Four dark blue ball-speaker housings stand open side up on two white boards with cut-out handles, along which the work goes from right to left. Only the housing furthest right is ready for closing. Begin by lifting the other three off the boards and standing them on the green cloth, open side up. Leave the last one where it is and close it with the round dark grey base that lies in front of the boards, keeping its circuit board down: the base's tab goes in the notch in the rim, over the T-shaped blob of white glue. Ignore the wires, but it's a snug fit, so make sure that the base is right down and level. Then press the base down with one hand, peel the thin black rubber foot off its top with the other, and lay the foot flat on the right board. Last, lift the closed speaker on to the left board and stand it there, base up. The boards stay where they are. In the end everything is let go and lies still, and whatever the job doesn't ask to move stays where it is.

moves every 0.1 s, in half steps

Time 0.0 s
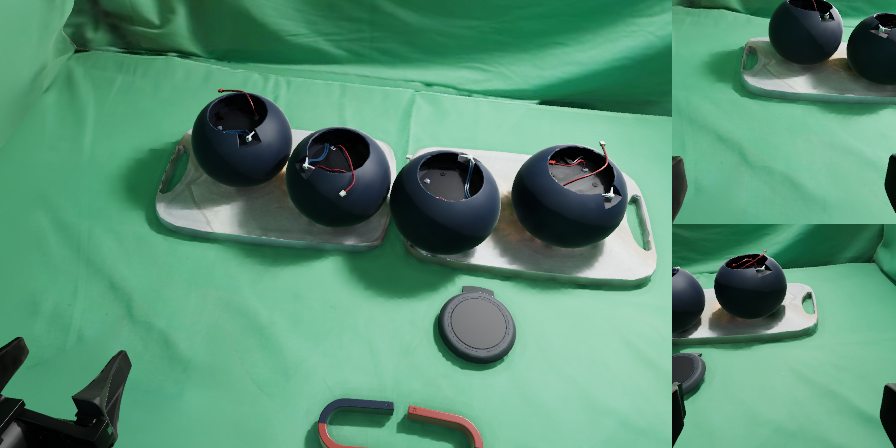C553 R580616277508530595599508489100 L439621302520532592598486484100

R495484507496494490500 L501484506498504511500
R490470514491488481500 L502468514497508521500
R484450525487480472500 L506448525495514533500
R479440532486476464500 L507436533494518539500
R478440540485472460460 L511436543495520543460
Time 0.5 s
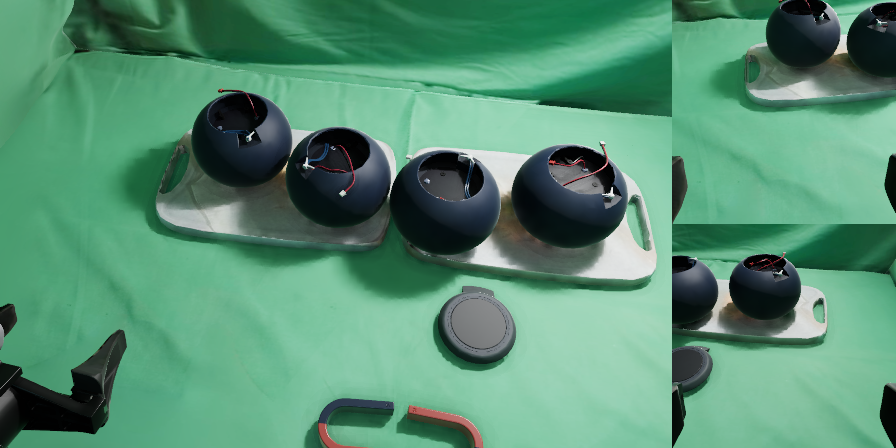C553 R577609281503536593600495499093 L439613307520539590597503477093

R477446546483472458460 L512440551495522543460
R476454552483470458460 L515450558493522544460
R475458559485470458460 L516456564493524544460
R472466563485468460473 L519464570493526542473
R466470568486466462490 L522470573493526542489
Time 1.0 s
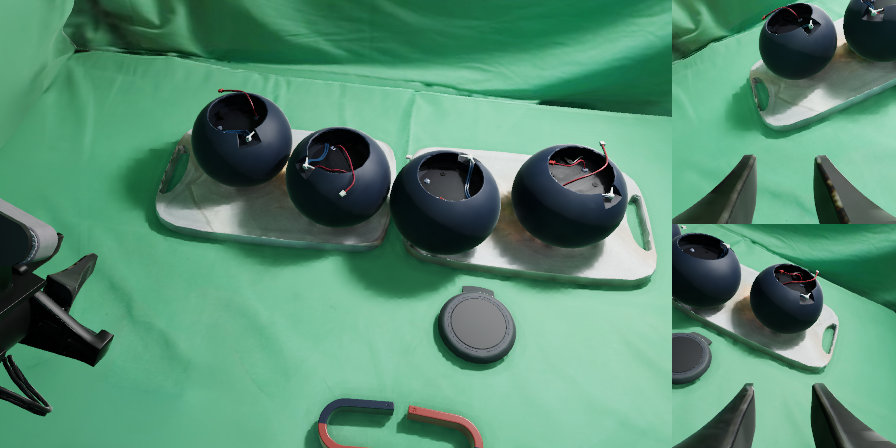C553 R571599291496546589592468521027 L442602319520549585586532461028

R463478573486466464500 L525478579492526538500
R463484575488468463500 L525484583492524538500
R476492550492478475500 L519492558496518527500
R472498551492478477500 L521500555496518525500
R467500560492474473500 L523508565495520529500
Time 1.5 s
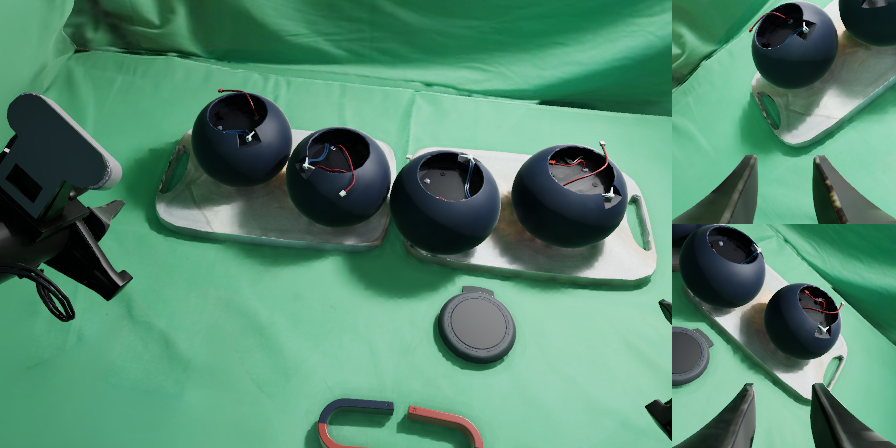C553 R565597304490554584578452540027 L446600333519558579571548448027

R472502551493478479500 L521500555496518523500
R468506554492478477500 L524508561496520525500
R463512559492474475500 L527516567494522527500
R466508552495478479500 L526514559496518523500
R464516554494476475500 L526520561496520523500
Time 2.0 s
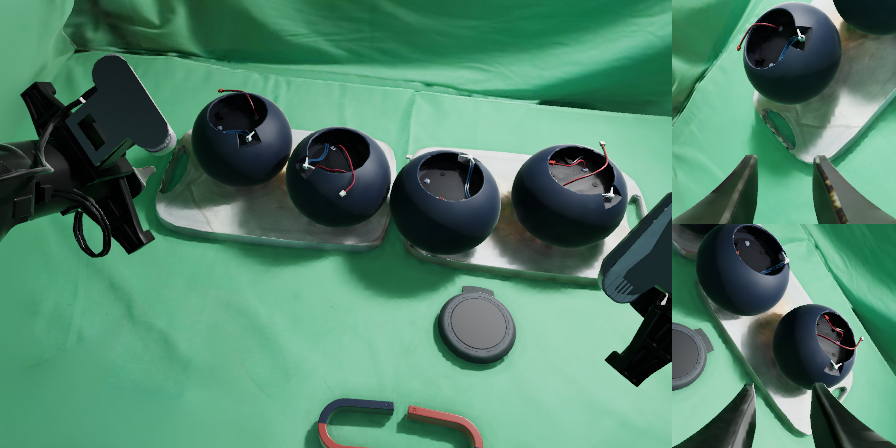C553 R559599315486561578562444555027 L450604347518565574553557437027

R459522557494474477500 L529526564496522525500
R464522552495476479500 L528526558496520523500
R462526553496474476500 L530532558496520523500
R456530556496474476500 L530538562496522523500
R458528553497476478500 L528538558496522523500
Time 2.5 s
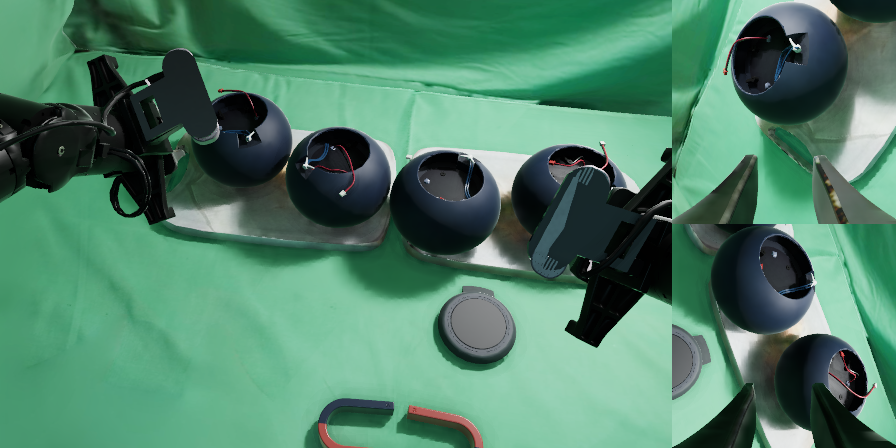C553 R551605325482567572542439567027 L455611359517570569533562429027

R456534554497474478500 L528534560496524523500
R454540556496472476500 L530528562496524523500
R457540549497474478500 L527524556495522521500
R456538556497472478500 L528518560491524522500
R458534564496472476500 L527512567490526524500
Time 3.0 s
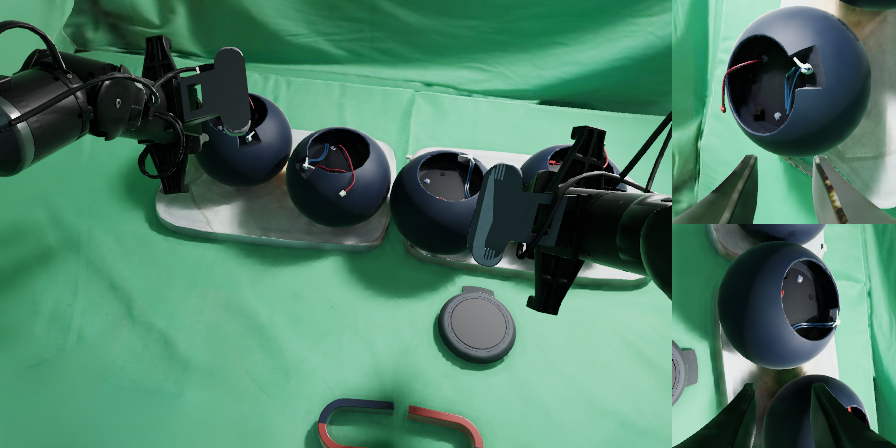C553 R543612336480572567519436575027 L459616373516575564509563423027

R464526552497476480500 L523508555491522518500
R468520556495476479500 L523508555491522520500
R472514563492474475500 L524510561489524522500
R479508556494476477500 L520508551491522518500
R482510550495478479500 L518508536492518513500
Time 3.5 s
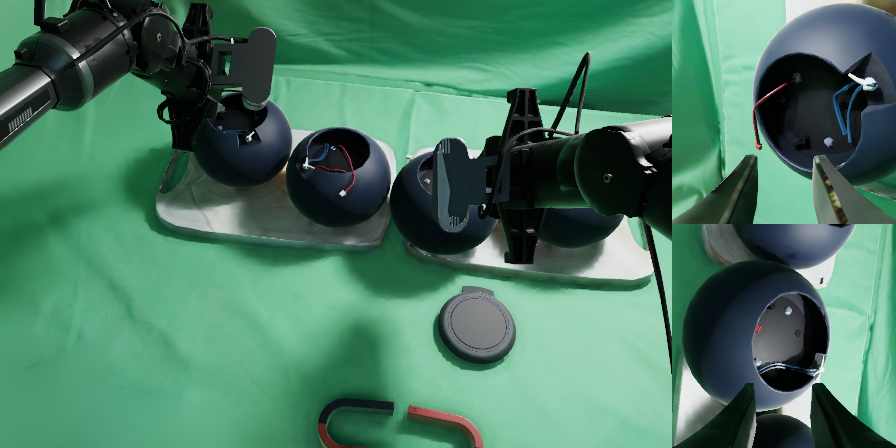C553 R537615349480577561497438578027 L463617386514581557487559420027

R483510545495480479500 L514508522493512509500
R485510543495482481500 L513506518495508507500
R487510534495484483500 L512504514495506505500
R490510526496486486500 L512504510496506503500
R491508522496488488500 L509502505496504503500
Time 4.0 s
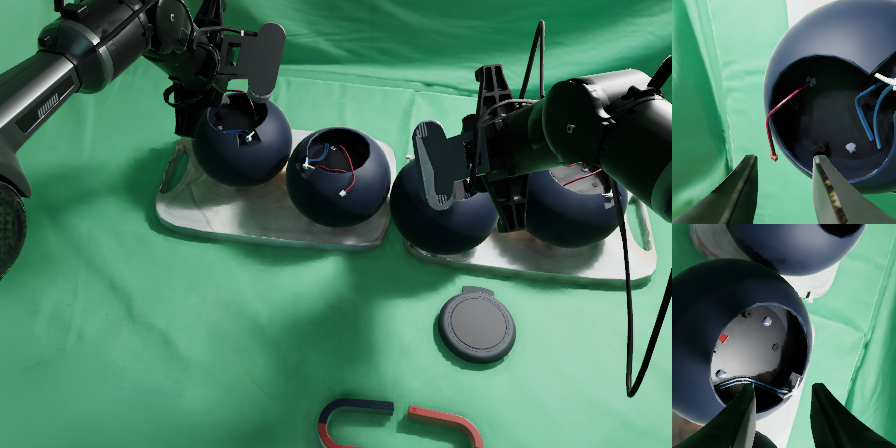C553 R535616357481580557483440578027 L464618390513583555480556420027

R493508519496490490500 L508502501
R495508517496492490500 L508502497
R494508515496492490500 L508502497
R494508515496492490500 L508502497
R494508513497494492500 L508502497
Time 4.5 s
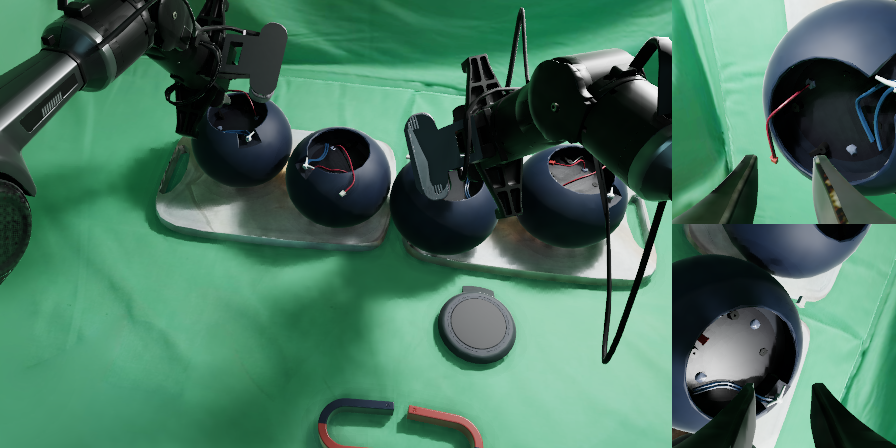C553 R533616361482582555476443578027 L464618390513583554479556419027

R495506509497496494500 L506502499
R497506505
R498506500
R498506500
R498506500
R500506500
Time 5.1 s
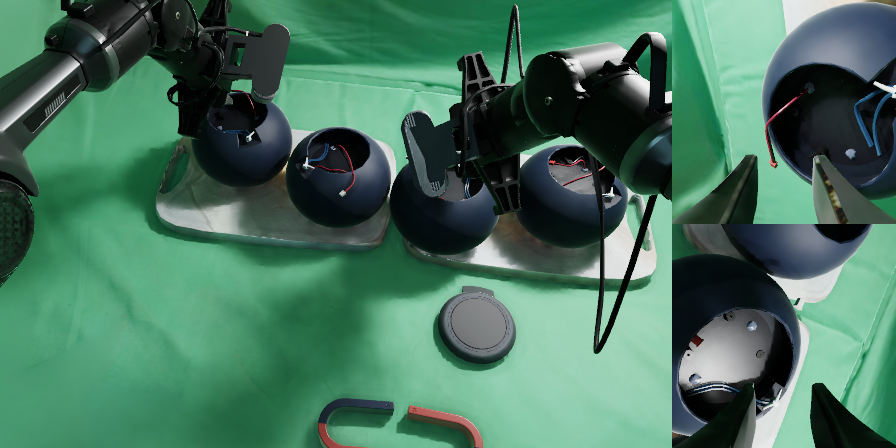C553 R533617361483583554475444579027 L465618390513583554479555419027

R500504500
hold
hold
hold
R495508509 L506506509
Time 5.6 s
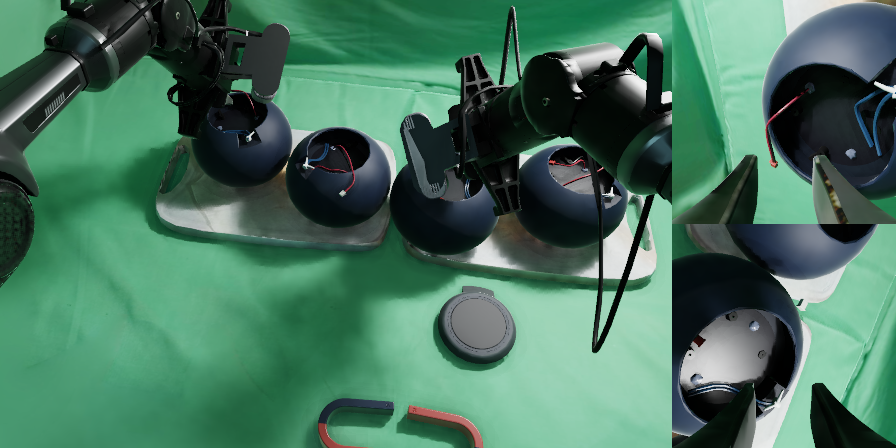C553 R533617362483583553474444579027 L465618390513583554479555419027

R491518520 L511514517500502500500
R485530531 L521524527
R483536535500498500500 L523530533500504500500
R483534533 L523530531
R488530528 L516528524
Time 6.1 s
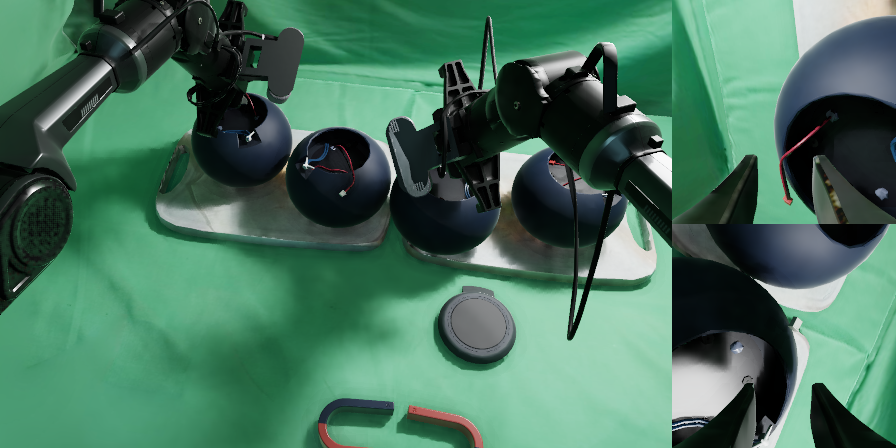C553 R530624367483583553472445579027 L469624396514583554479555420027

R491524522 L511524518
R493518517 L508520515
R494514515 L506516513
R496506511 L506508509
R496506511 L506506511
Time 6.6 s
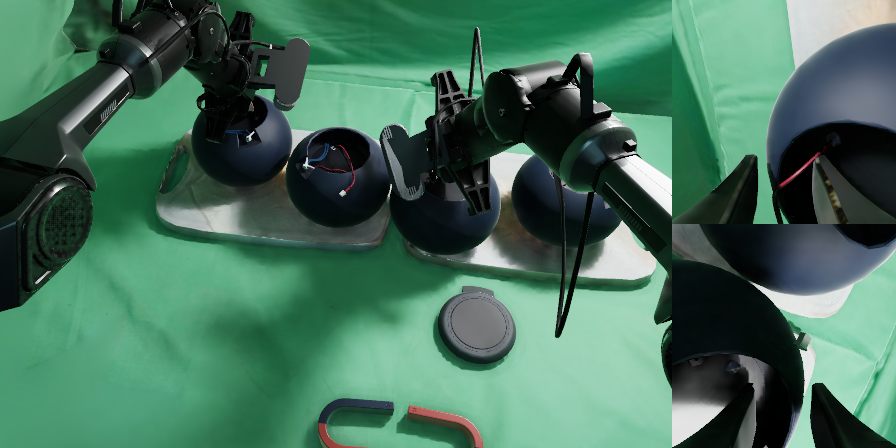C553 R529629370483584552472446579027 L470629398514584552478554419027

R494506513 L506506511
R494508513 L504508514
R494508513 L504508512
R496502511 L504504510
R495500509 L503498508
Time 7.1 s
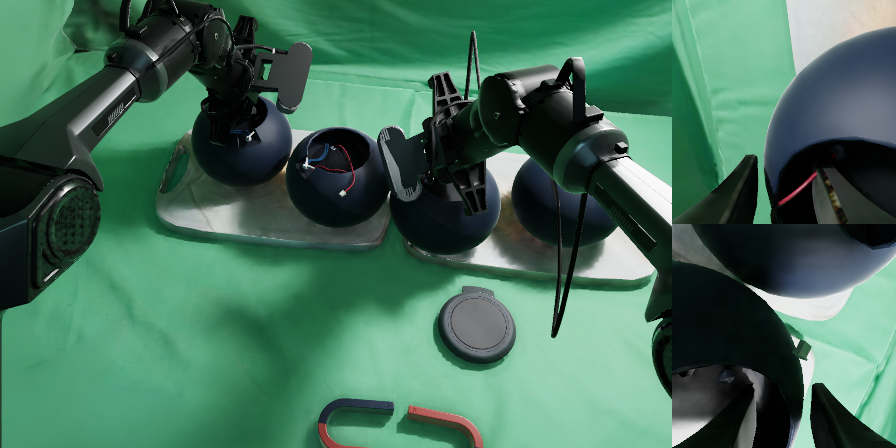C553 R529630371483584552472445579027 L470631399514584552478554419027

R497500507 L501496506
R497500505 L503496506
R497500505 L501496504
R497500505 L501496504
R499500504 L503498504
hold
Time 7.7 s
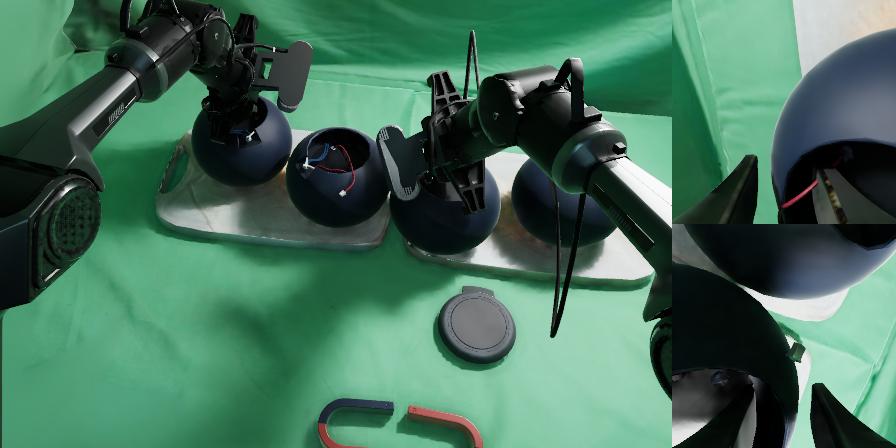C553 R529630372483583553472444578027 L471630400514583553478555420027

hold
hold
hold
R500502500500500500474 L500500498500502500473
R500502500500500500474 L500500498500502500473
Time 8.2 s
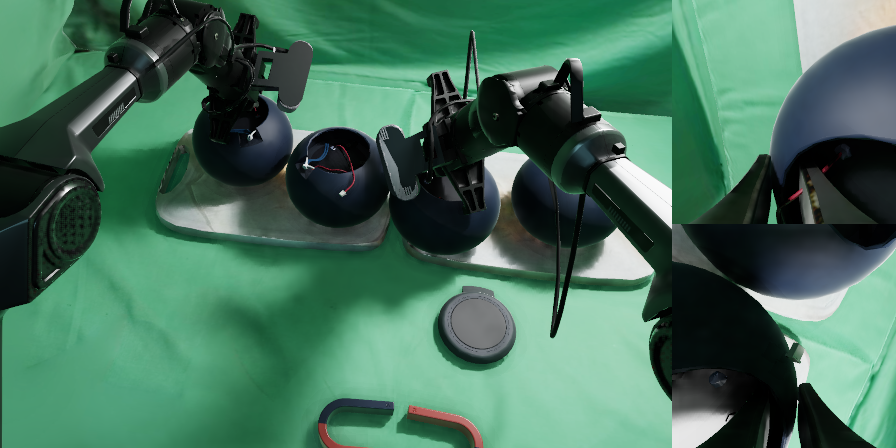C553 R529630372483583553472444578013 L471630400514583554477556420012

R502500500500500500488 L500500500500500500487
R500502498498500500488 L499502496498498498491
R500502498500500500488 L499502496498498498491
L500504498498500498491
R503484495 L495484495
R507468491 L493464493
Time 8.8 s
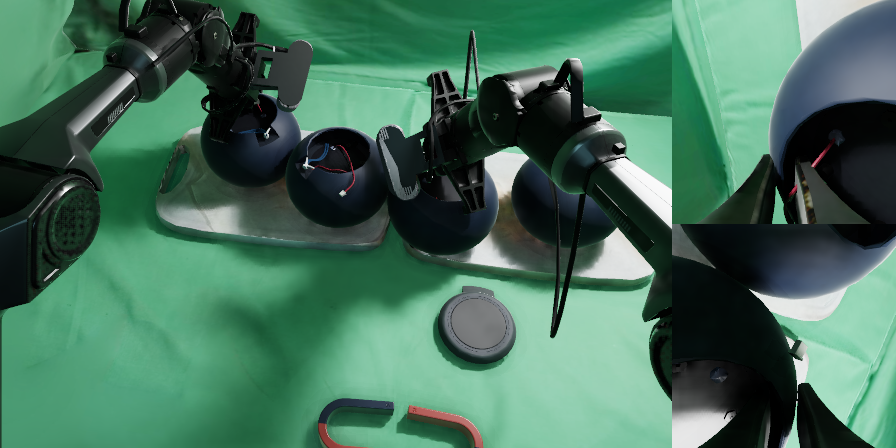C553 R529630372483583553472444578013 L471630400515583554477556420010

R509454470 L466452491498494500491
R510440452 L440440493500490500491
R507436456502498502490 L441438501504490499491
R508440450505498503490 L426444508508488499491
R513450441507498503490 L416456507510486500491
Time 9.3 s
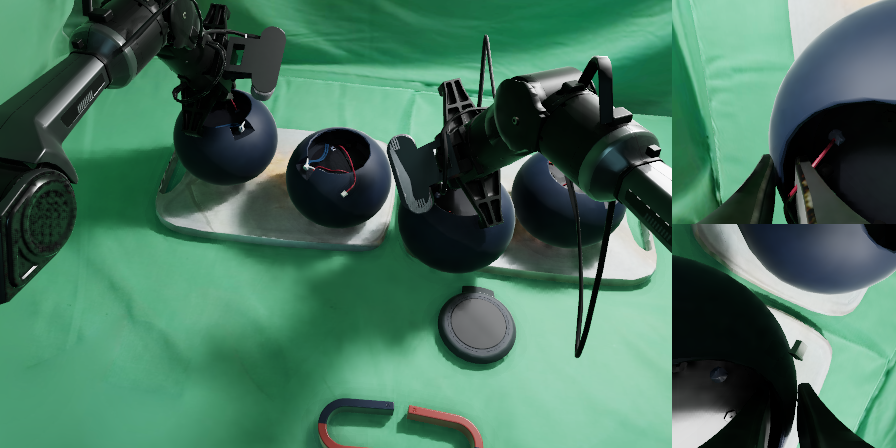C553 R532627362484586549471448581013 L461626398511586550483551416010

R516458433509498503490 L410466506510484500491
R508458452511498504490 L428468507510488500491
R520456458513500504490 L427466512512486500491
R532456458515504504490 L421464511512486500491
R543458453513506504490 L411464510512484500491
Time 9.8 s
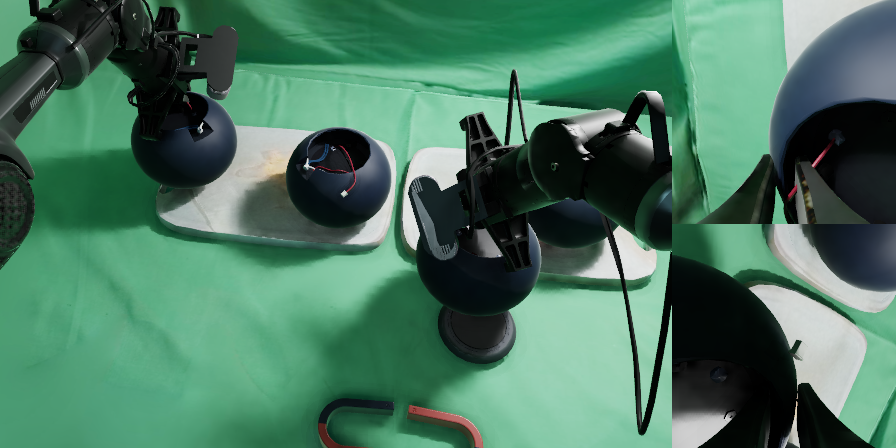C553 R536627348484586548471449581013 L446627396506586550491551414010

R535460468513506504490 L427464510512486500491
R547462476513510504490 L425466510512486500491
R557462477513512504490 L420468509512484502491
R568464471513514504490 L412468510512484502491
R553466479511512502490 L429468509512486500491
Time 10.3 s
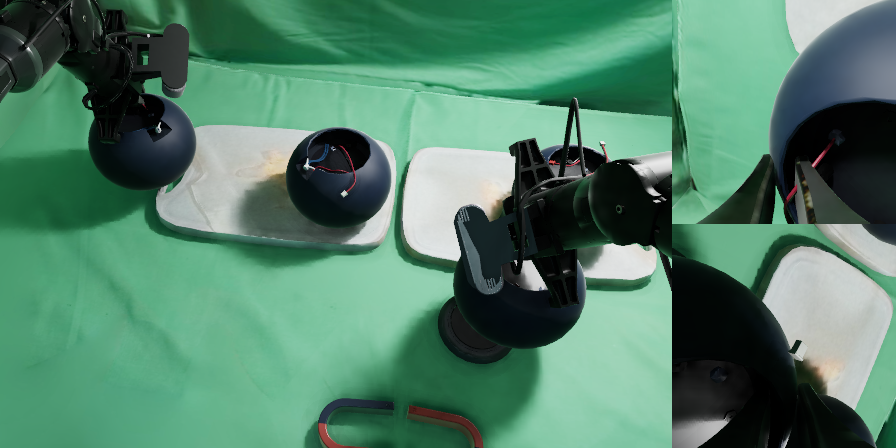C553 R547626339487586550476448582013 L430627396500586551501551414010

R554468483511512502490 L422468508511486502491
R560468482511514502490 L416468507511484502491
R573470478512518502490 L410470506511484502491
R559470487512514502490 L428470507511486502491
R561472488512516502490 L435484509511488502491
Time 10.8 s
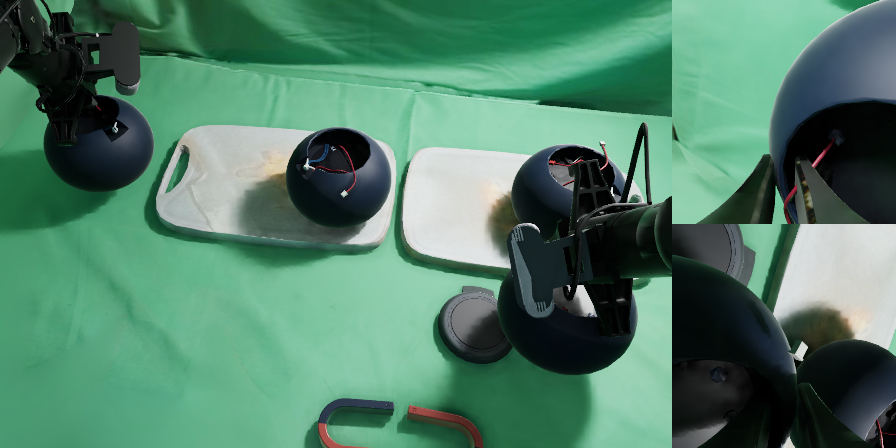C553 R559626332492585551484448584013 L415628395494586550510551414010

R569472487512518502490 L439498510511490502491
R580474481511522502490 L439510510511490502491
R557474491510516500490 L455504509511492502491
R557474491510516500490 L471506511509496503491
R567474489512520500490 L483504511509498503491
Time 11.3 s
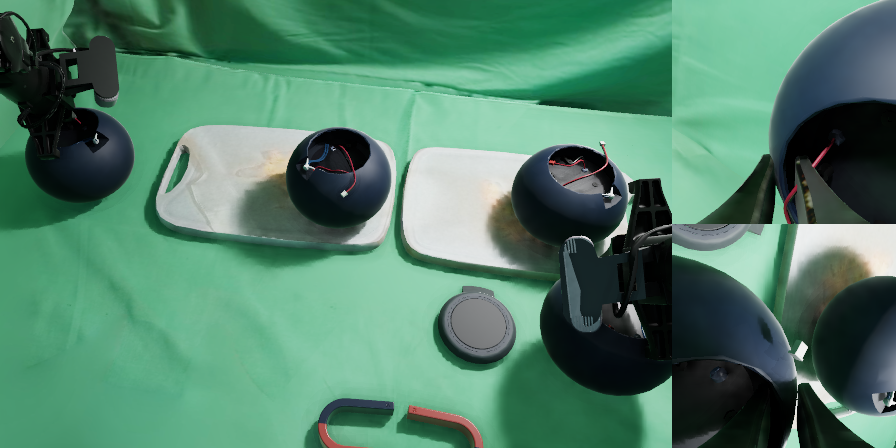C553 R571627327498585552495448585013 L407633395491586551515551416010

R585476484512524500490 L490506514511500502491
R562476494510518500490 L492500513509500503491
R560476494510518498490 L492494511509500503491
R567478491510522498490 L492494511509500503491
R579480487510526498490 L492494511509500503491
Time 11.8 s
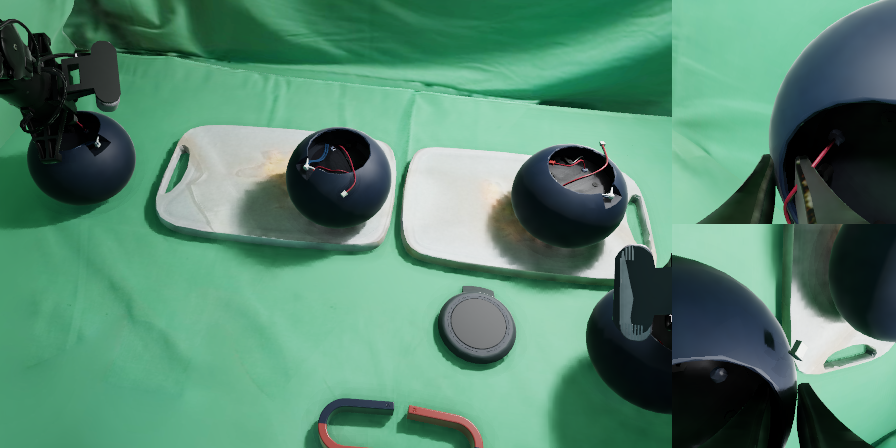C553 R585627323506585552508448585013 L407634395491585552515553416010

R564478494510520498490 L492494513507500503491
R550490498510514498490 L492494513507500503491
R541498502512510498490 L492494511506500501491
R537504502510510496490 L493494507
R531504503510508496490 L495494505
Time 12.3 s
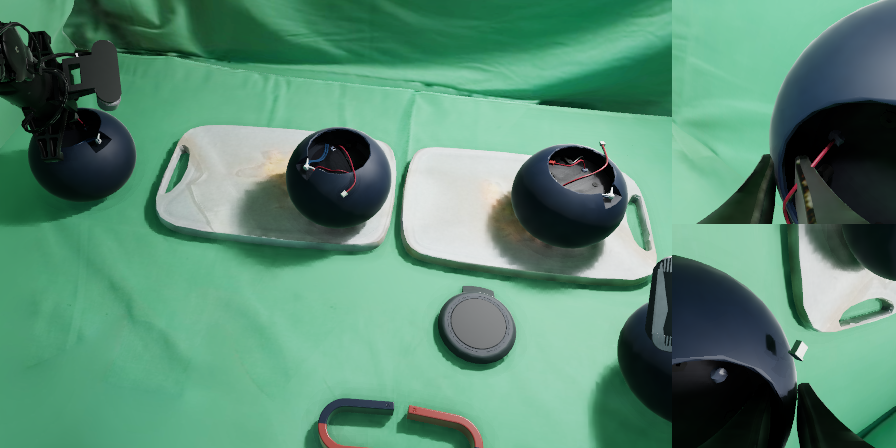C553 R593630320511584552515446583013 L407634396491584554515555418010

R527502506508508499490 L496496503
R522498509508506499490 L498496500
R514498510508504499490 L498496500
R510498511508502499490 L498496500
R510502511506502497490 L498496500
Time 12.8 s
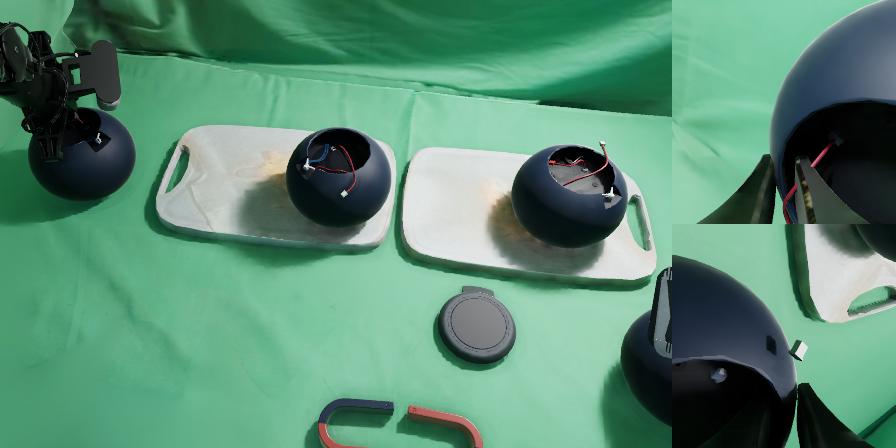C553 R595633319512584553517446582013 L407634396491583554514555418010

R510502511506502497490 L498496500
R510504511506502497490
R508498511506502499490
R508494511506500499490
R508494511506500497490
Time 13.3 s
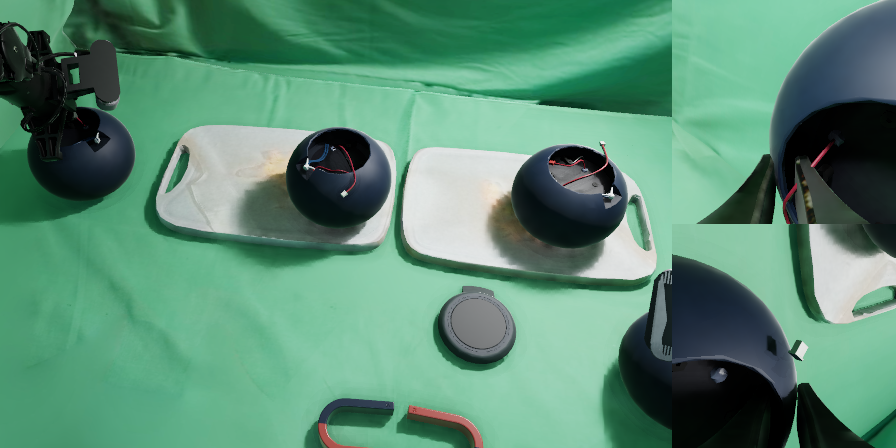C553 R596635320512584553517445582013 L407634397491583555514555418010

R508494509506502497490
R507494507
R507496507
R505496507
R505496505
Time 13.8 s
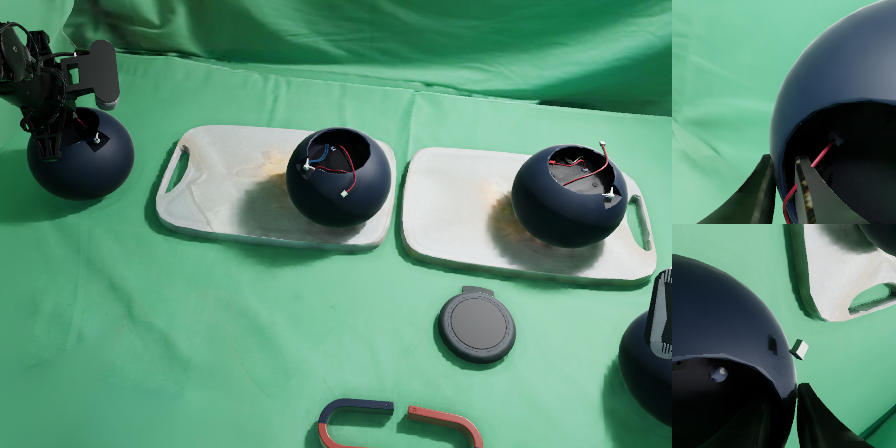C553 R596635320513583554518444581013 L406634397491583554514555418010

R503496506
R503496504
R500496502
hold
R500496502500500502514 L502498500500500502516
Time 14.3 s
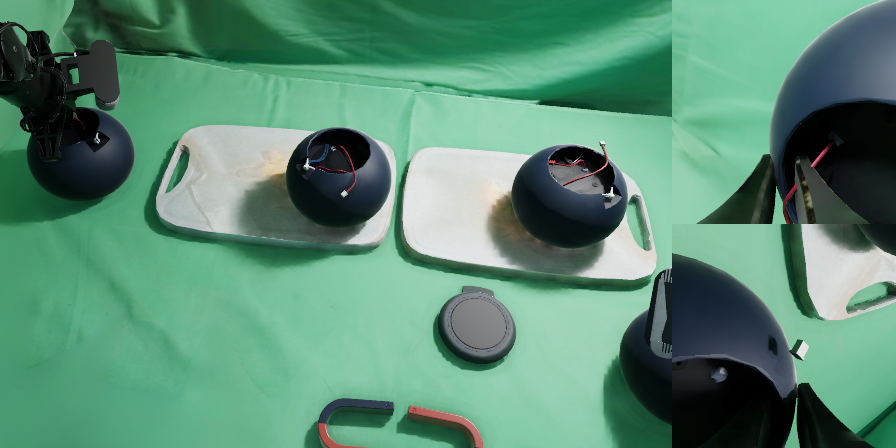C553 R596635320514583555518444581014 L406634397491583554514555418011

R500496500500500500514 L500498498500500502516
R500498500500500500510 L500500498500500500512
L500508498
R499502496 L500510498
R497502496 L502510498
R499502496 L500510498
R496486488 L502494489
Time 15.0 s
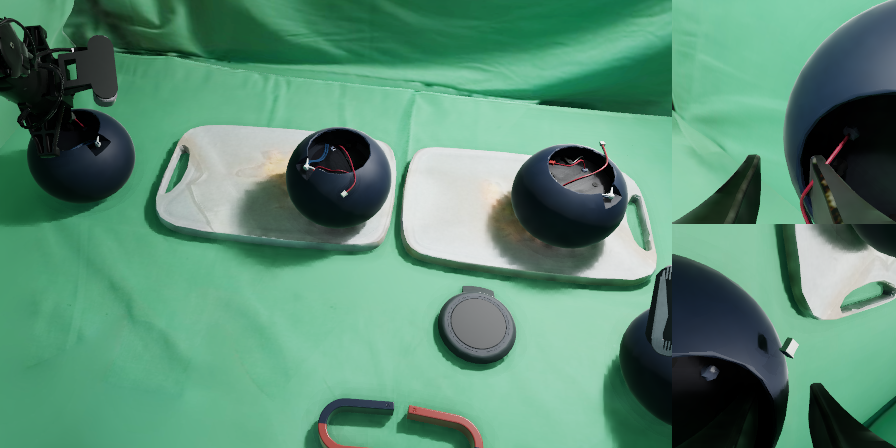C553 R597634321514582555517443580025 L406632397490583555514556419024

R495470481 L503478481
R494436473 L506440473
R493408471 L507406468
R478424477497506507500 L533416468498506500500
R463454486494512513500 L558434470498512500500
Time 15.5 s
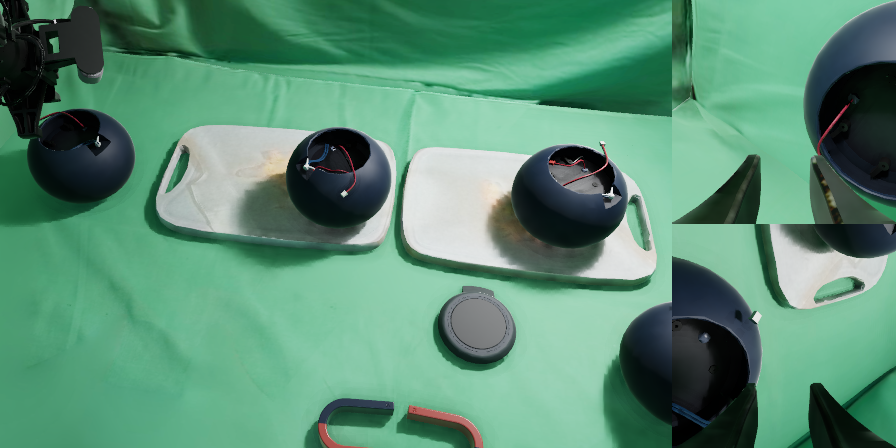C553 R595620318513582556520443579025 L408619393491582556514557419024

R454480489490516516500 L573458474498516500500
R446500494491518518500 L585486474496518501500
R445510499491520520500 L589502474494520501500
R443520501491522520500 L593510473494520501500
R460518500492516513500 L566508481496514501500
